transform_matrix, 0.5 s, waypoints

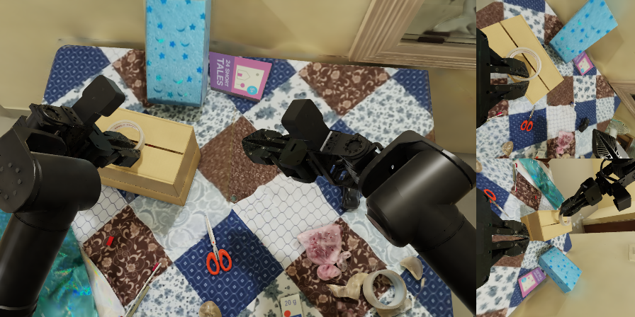R 468 -4 310, 34 71 -62, 90 -44 0, 0. L 451 228 265, 30 -32 -90, -72 -69 0, 9. Camera 175 -10 1011, 35 3 -94, 9 -100 0
right matrix: 0.271 0.899 0.344 0.468 0.553 -0.438 0.709 -0.004 0.788 -0.002 -0.616 0.310; gripper: 0.000
left matrix: 0.618 -0.725 0.304 0.451 -0.652 -0.689 -0.316 0.228 0.439 -0.003 -0.899 0.265; gripper: 0.009

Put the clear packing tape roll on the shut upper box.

right matrix: 0.271 0.899 0.345 0.468 0.553 -0.438 0.709 -0.004 0.788 -0.001 -0.616 0.310
left matrix: 0.625 -0.719 0.304 0.475 -0.644 -0.695 -0.319 0.243 0.440 0.004 -0.898 0.217; gripper: 0.000
